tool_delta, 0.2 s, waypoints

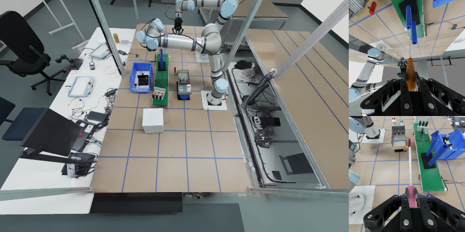R 68 760 1445, -2 89 -46, -100 0 3, 20. L -111 601 1136, 31 43 85, -94 1 34, 27. Camera 1032, 4 87 49, 100 -5 0

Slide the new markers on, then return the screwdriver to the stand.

R500500500500500500480 L504500512500502500473
